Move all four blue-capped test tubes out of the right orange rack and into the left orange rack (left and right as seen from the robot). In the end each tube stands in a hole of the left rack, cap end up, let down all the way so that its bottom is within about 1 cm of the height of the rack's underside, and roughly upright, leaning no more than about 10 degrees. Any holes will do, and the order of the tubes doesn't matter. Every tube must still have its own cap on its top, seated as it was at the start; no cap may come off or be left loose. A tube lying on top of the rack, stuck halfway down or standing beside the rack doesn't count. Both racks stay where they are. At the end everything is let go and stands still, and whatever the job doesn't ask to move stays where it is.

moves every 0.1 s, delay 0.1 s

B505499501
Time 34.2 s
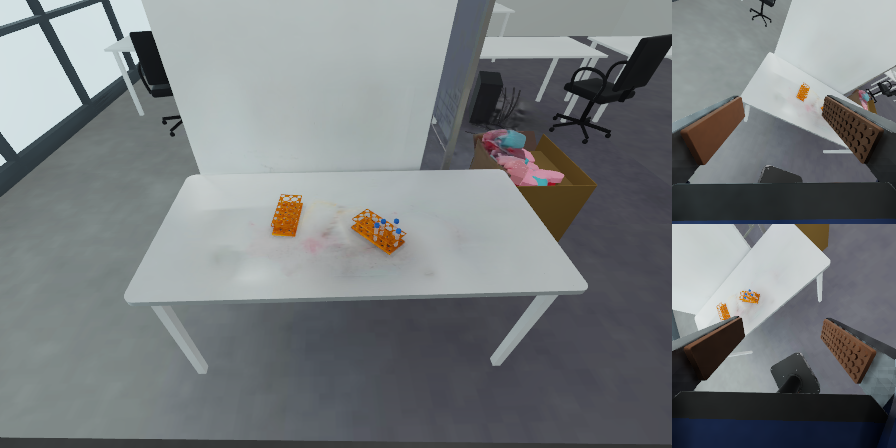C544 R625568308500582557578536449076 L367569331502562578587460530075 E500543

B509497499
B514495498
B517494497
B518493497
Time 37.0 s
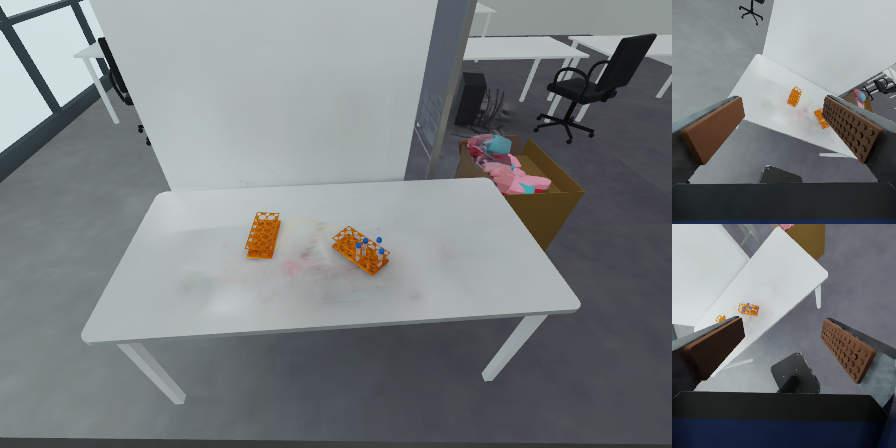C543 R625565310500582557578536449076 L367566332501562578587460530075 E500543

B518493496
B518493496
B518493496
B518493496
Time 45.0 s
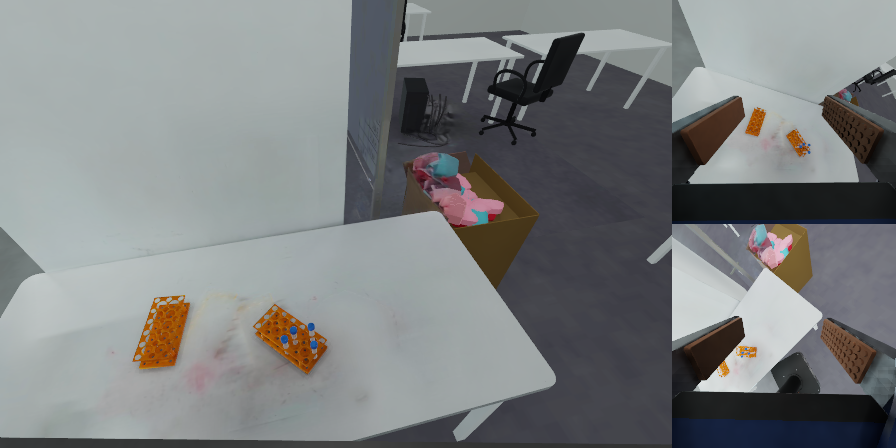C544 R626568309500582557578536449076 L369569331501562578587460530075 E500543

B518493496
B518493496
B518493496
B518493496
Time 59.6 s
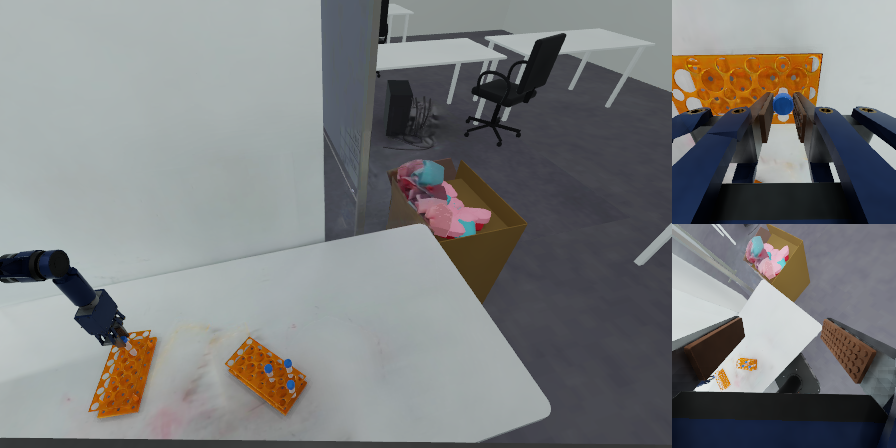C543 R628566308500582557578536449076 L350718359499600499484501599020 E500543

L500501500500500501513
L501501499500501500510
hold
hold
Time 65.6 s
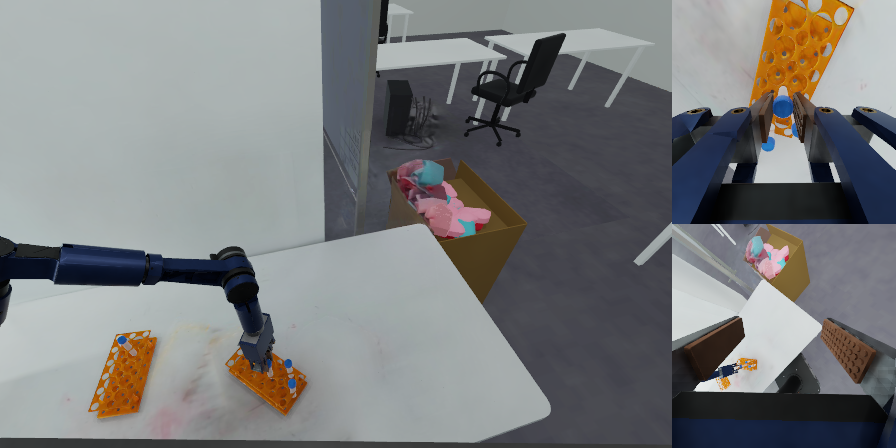C543 R628566308500582557578536449076 L457710340500600500521500598020 E500543

L500487501
L500486501
L500486501
L500487500
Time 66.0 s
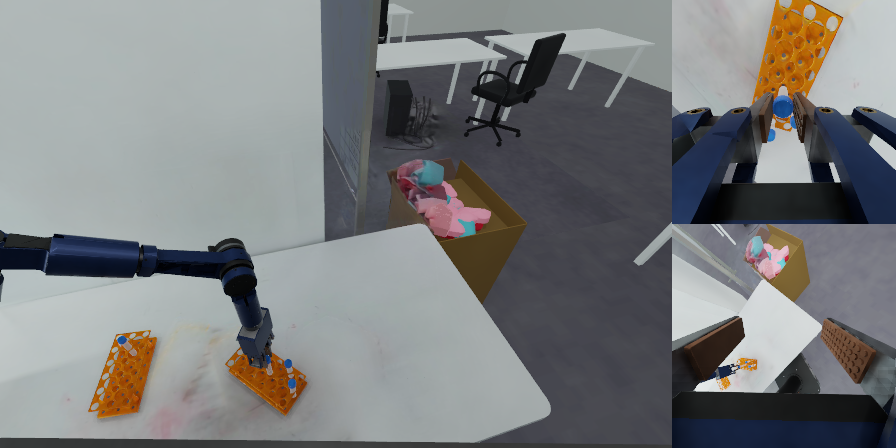C543 R628566308500582557578536449076 L457705340500600500521500598020 E500543

L500487500
L500487501
L500487501
L500487501
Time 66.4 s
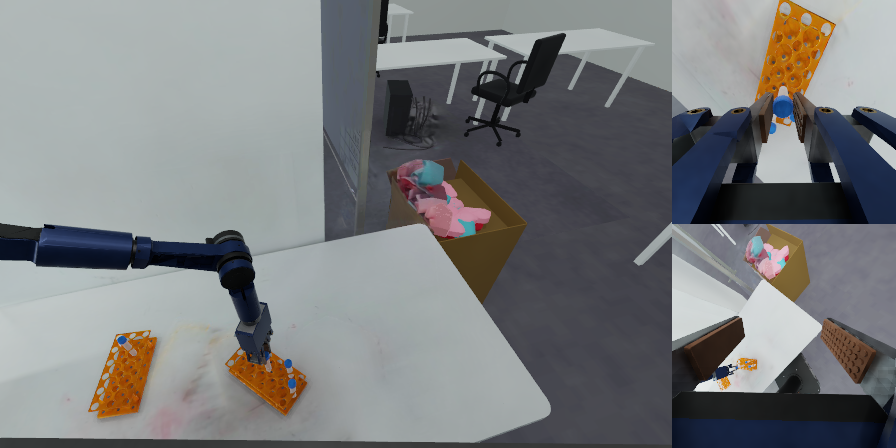C543 R628566308500582557578536449076 L457699340500600500521500598020 E500543

L500487501
L500486500
L500487500
L500488501
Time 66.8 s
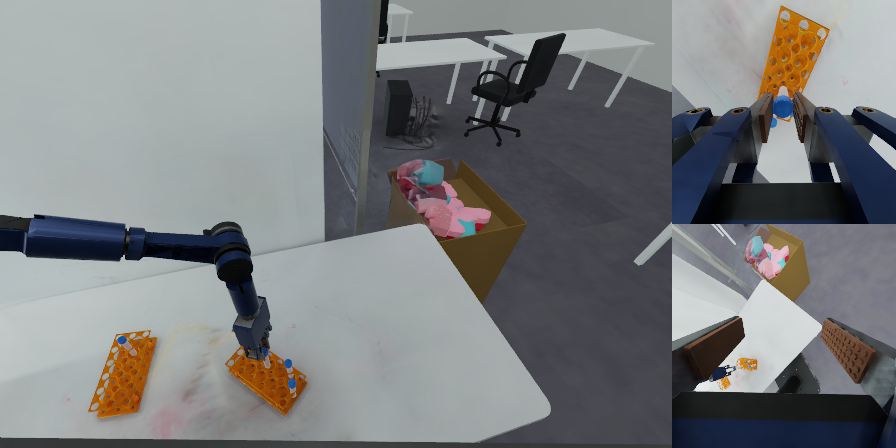C543 R628566308500582557578536449076 L457694340500600501521500598020 E500543

L500493501
L500498501
hold
hold
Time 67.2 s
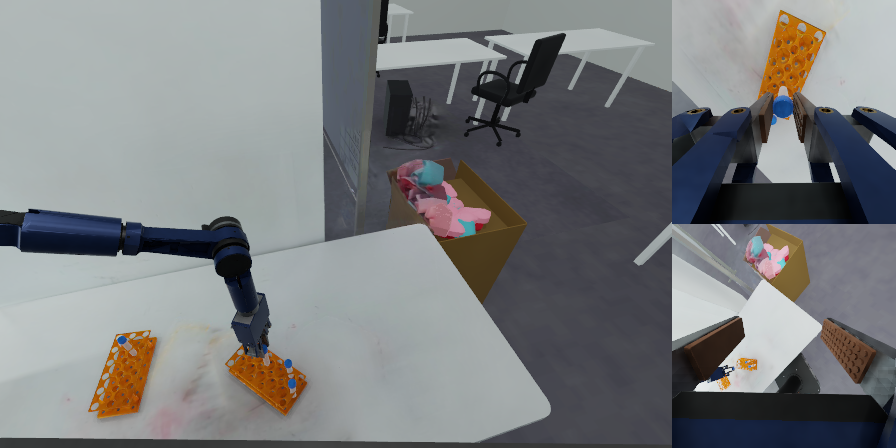C543 R628566308500582557578536449076 L457692340500600501521499598020 E500543

L493502501499497499490
L475508504497488499490
L450515509495477499490
L427520511493467499490
L406522513494459500490
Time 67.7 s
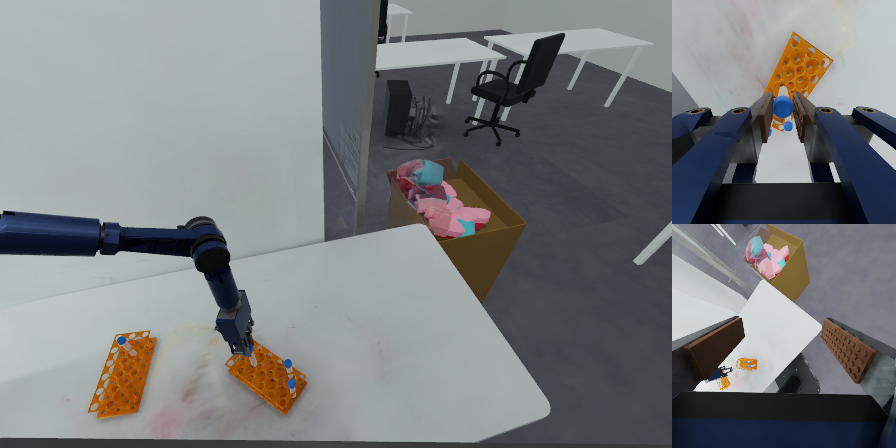C543 R628566308500582557578536449076 L443696342502600495497505600020 E500543

L389519514496455501490
L375514511498453502490
L369507508500454504490
L371500504502458505490
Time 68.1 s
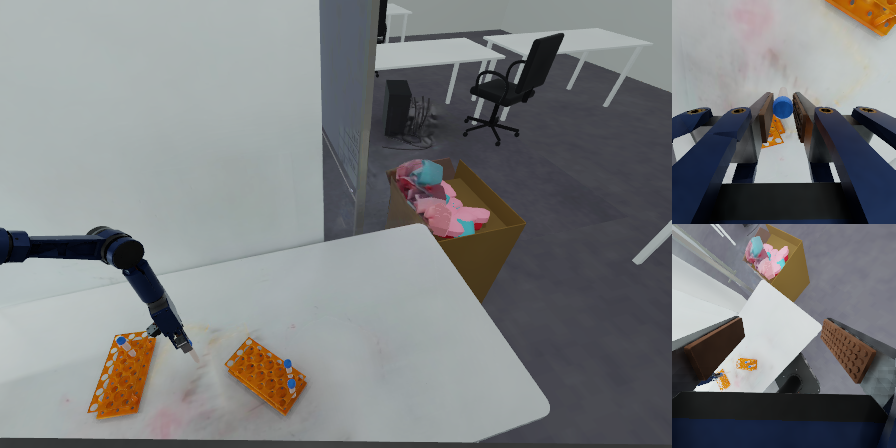C543 R628566308500582557578536449076 L398702348506600493436509576020 E500543

L384493501504464506490
L408490498504473506490
L443492497502485504490
L478497498500495501490
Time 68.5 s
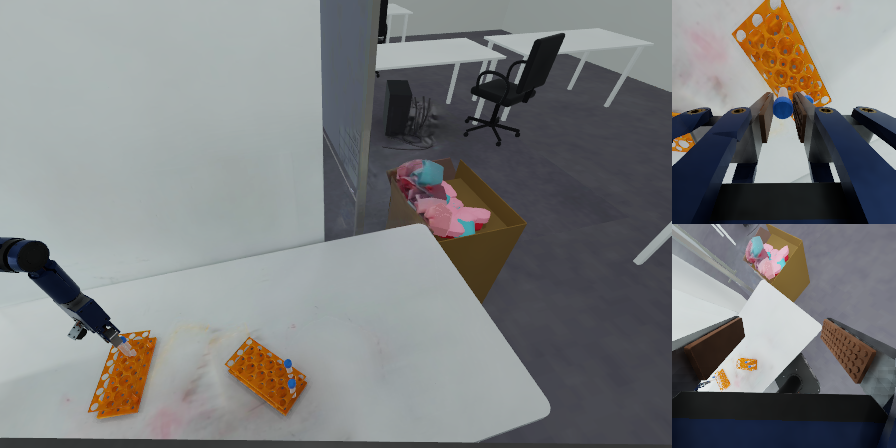C543 R627566308500582557579536449076 L355700350500600500408501539020 E500543

L496500500
hold
hold
hold
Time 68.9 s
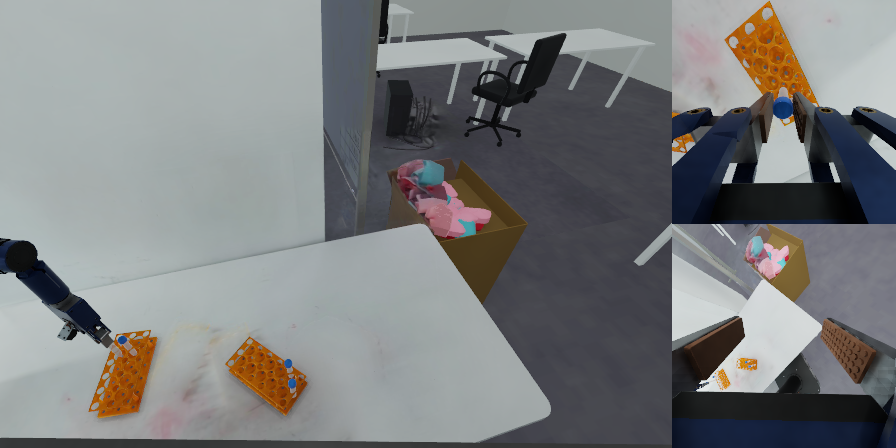C543 R628566308500582557578536449076 L352699350500600500407500536020 E500543

L500505499
L499510498501500501490
L500512498
L500513498
L500514499
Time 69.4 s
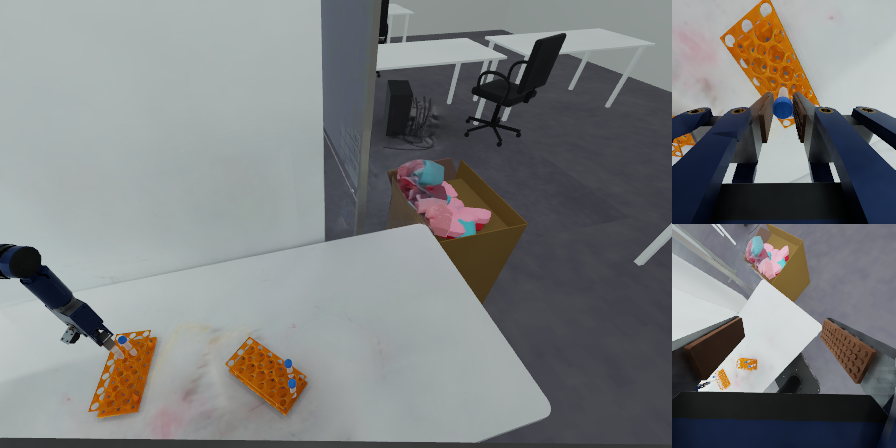C543 R628566308500582557578536449076 L352703349500600500407499536020 E500543

L500514499
L501514499
L501514500
L501514500
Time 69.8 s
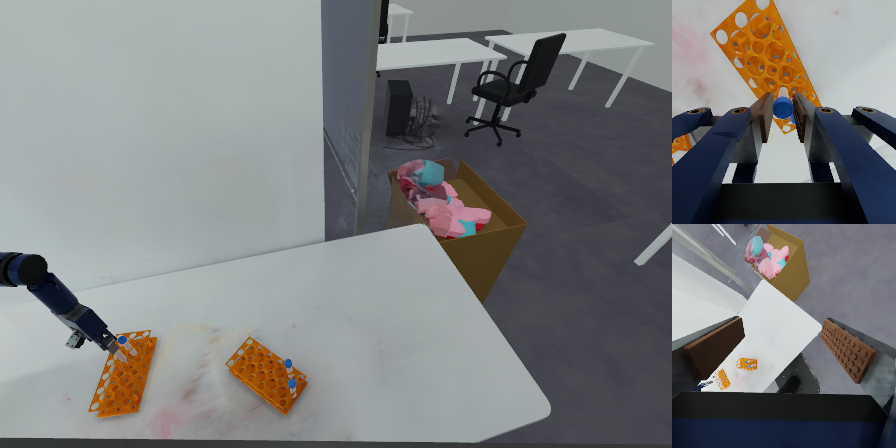C543 R628566308500582557578536449076 L351709349499600500407499536020 E500543

L501513499
L500513499
L500514499
L500512499
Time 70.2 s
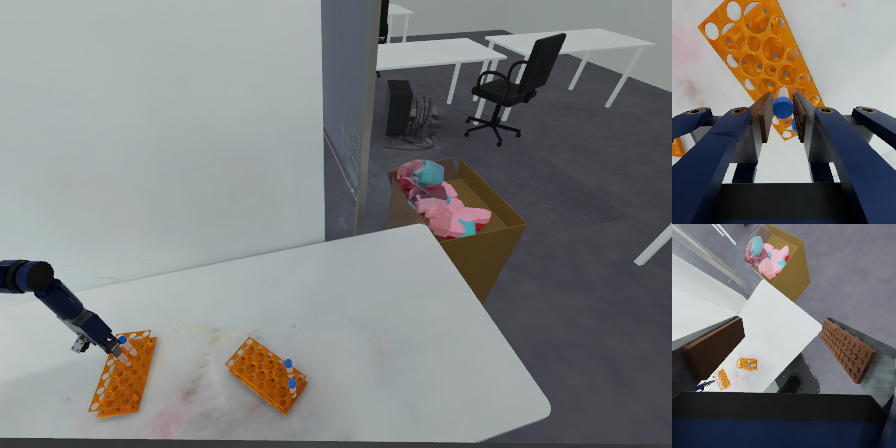C543 R628566308500582557578536449076 L352714349499600500407499536020 E500543

L500511499
L500507500
L501505500
L500502500500500500514
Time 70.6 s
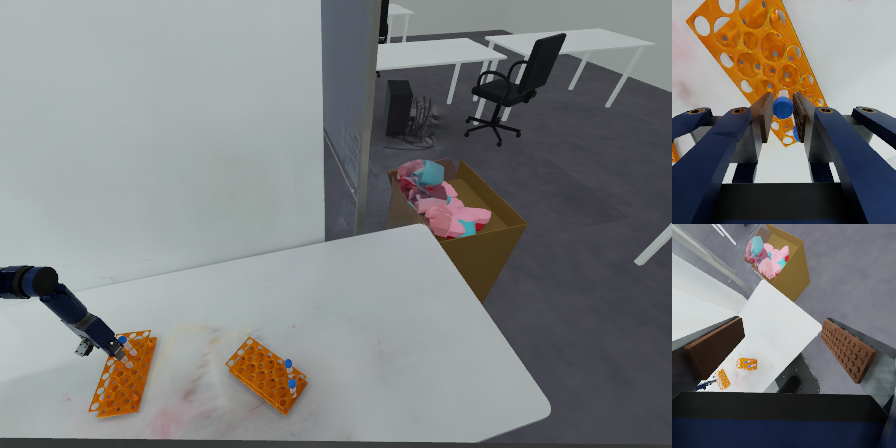C543 R628566308500582557578536449076 L352718349500600500407499536020 E500543

L500501500500500500513
L500500500500500500511
hold
hold
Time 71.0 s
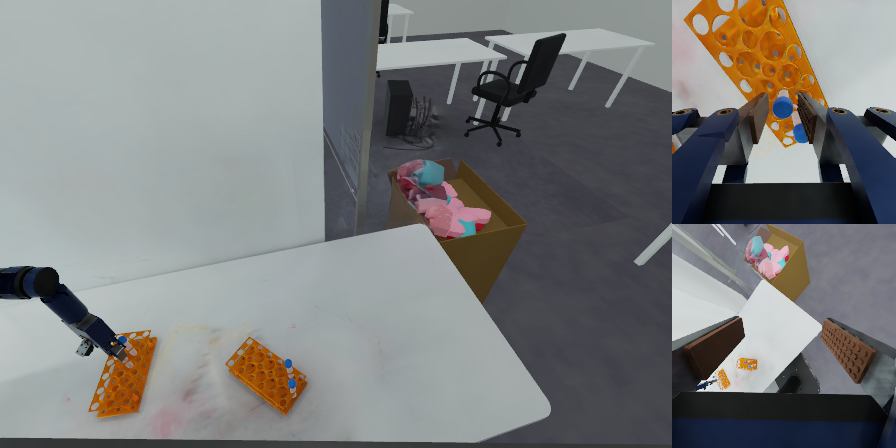C543 R628566308500582557578536449076 L352718349500600500407499536030 E500543

hold
hold
L500497501500500500512
L499493501500500500512
L500490501500500500508
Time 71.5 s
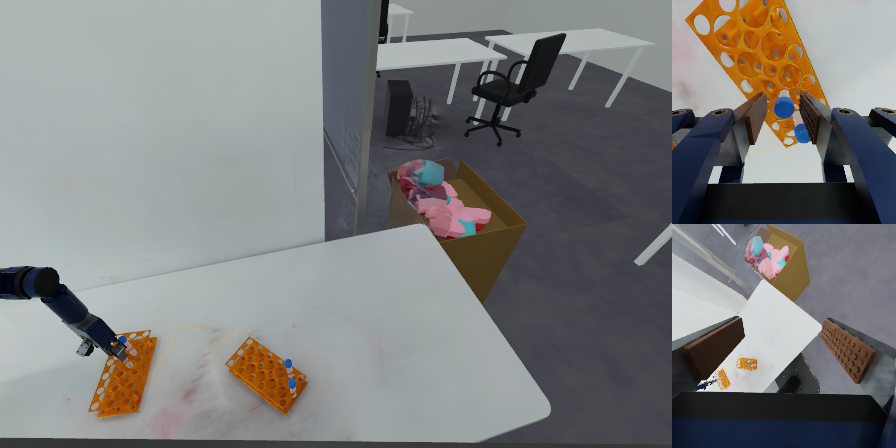C543 R628566308500582557578536449076 L352717349500600500407500536040 E500543

L499488501
L500488501
L500489500
L500489500
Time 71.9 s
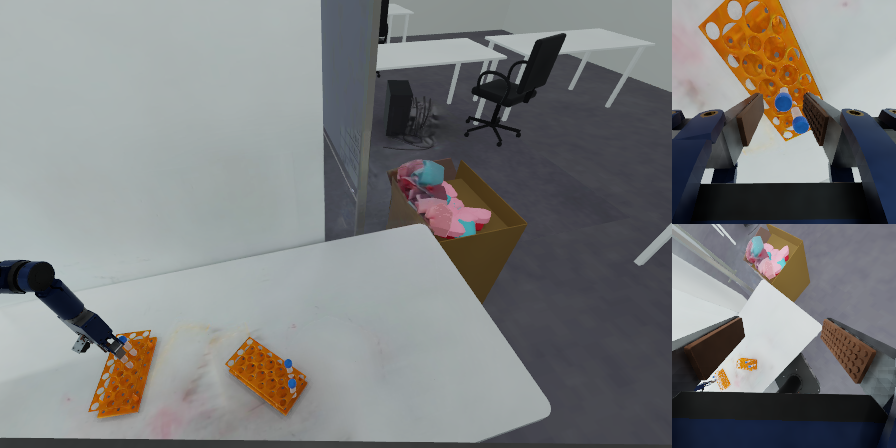C543 R628566308500582557578536449076 L352713349500600500407500536041 E500543

L499488501
L499489501
L500490500
L500494500
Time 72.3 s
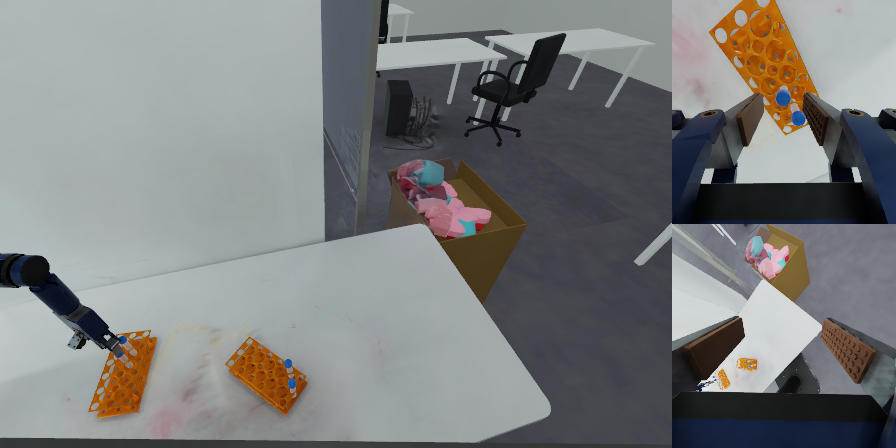C543 R628566308500582557578536449076 L352709349500600500407500536041 E500543

L499498501
hold
hold
L507502500500503499500
L526507502499511498500
